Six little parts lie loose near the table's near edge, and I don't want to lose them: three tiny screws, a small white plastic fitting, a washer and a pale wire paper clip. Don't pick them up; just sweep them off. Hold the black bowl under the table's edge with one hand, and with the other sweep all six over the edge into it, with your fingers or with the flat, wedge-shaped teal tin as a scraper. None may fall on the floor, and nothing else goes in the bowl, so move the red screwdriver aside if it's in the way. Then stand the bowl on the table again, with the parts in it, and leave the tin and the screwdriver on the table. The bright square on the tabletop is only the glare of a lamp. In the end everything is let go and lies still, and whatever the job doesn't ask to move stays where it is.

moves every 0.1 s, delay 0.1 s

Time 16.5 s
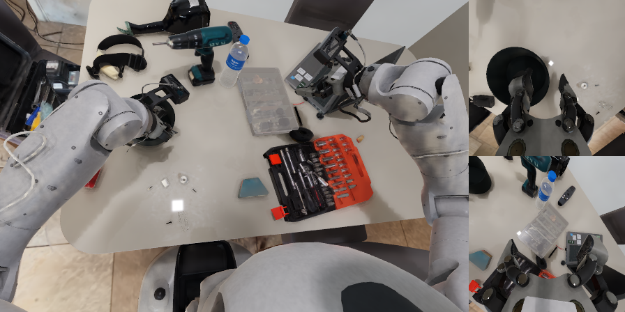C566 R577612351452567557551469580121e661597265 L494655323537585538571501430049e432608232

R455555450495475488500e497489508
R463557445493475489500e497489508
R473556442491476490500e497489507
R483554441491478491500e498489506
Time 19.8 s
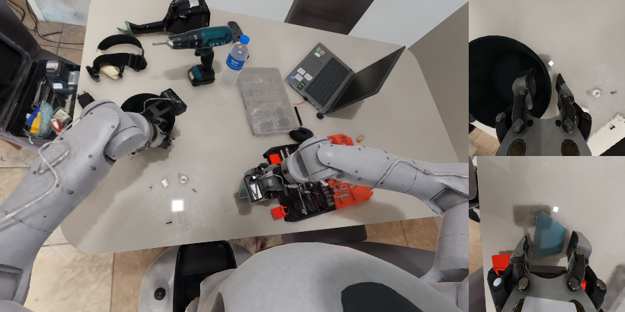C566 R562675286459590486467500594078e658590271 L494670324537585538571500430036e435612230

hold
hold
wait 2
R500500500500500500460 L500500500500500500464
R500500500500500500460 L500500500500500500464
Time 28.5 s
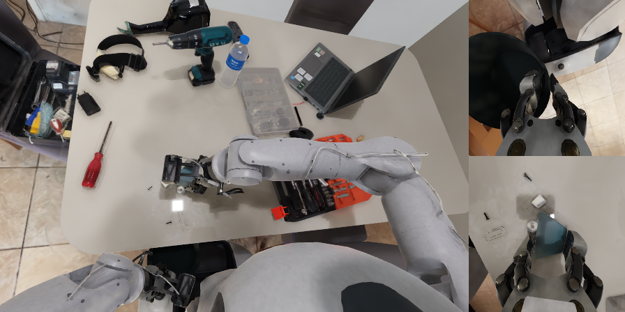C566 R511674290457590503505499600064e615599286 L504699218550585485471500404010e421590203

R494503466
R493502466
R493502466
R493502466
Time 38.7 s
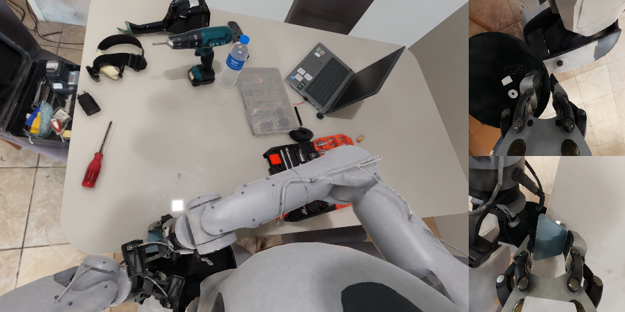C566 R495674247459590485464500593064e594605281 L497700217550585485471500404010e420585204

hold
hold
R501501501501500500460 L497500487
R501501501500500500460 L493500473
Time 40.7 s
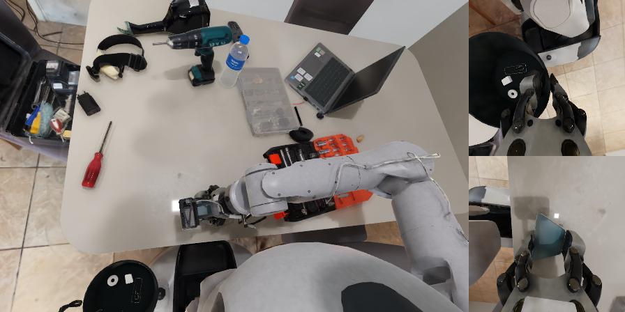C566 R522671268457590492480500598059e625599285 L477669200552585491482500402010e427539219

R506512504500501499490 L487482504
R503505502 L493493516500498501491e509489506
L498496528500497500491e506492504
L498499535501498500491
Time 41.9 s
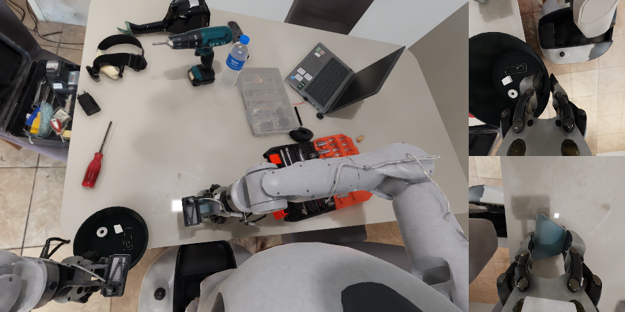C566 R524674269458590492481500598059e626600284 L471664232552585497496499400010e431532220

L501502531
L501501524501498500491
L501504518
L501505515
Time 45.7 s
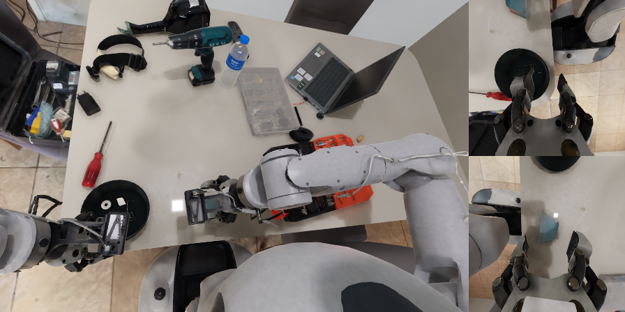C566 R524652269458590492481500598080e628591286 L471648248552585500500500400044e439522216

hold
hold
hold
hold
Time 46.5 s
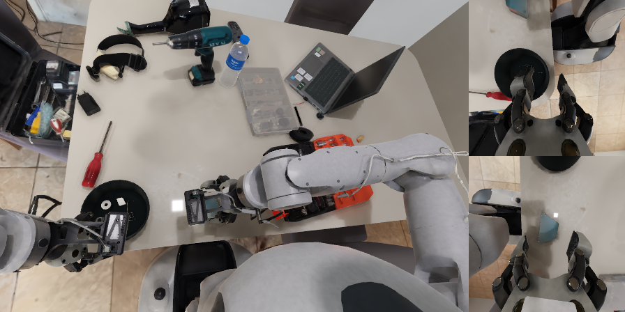C566 R524652269458590492481500598080e627591286 L471648248552585500500500400044e439522216

done
